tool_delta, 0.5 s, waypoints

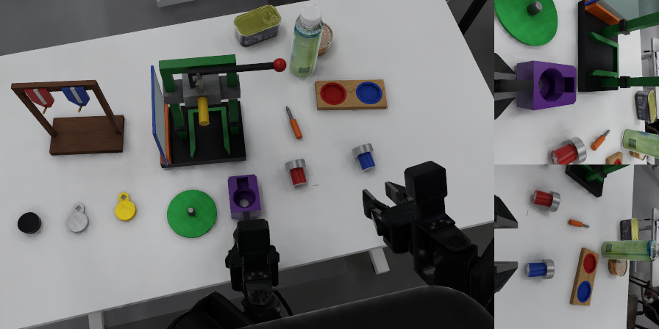R 227 783 277, -25 64 73, 94 0 33, 35. L 2 871 238, -9 59 80, 99 1 11, 12. Camera 900, 0 92 39, 100 0 0

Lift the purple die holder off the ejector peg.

R500500500500500500501 L500506503500501499488
